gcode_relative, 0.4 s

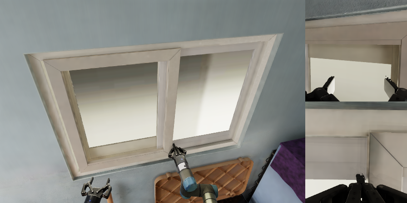R 753 -346 700, 100 -1 0, 1 100 0, 0. L 576 142 758, 94 -35 0, 35 94 0, 87. Camera -128 26 1750, 79 -20 -58, -24 -97 0

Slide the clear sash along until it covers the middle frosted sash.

T1 G91 G1 X-3.3 Y-0.3 Z0.0 A0.0 B0.0 C0.0 S0.0
T2 G91 G1 X0.0 Y0.0 Z0.0 A0.0 B0.0 C0.0 S87.6
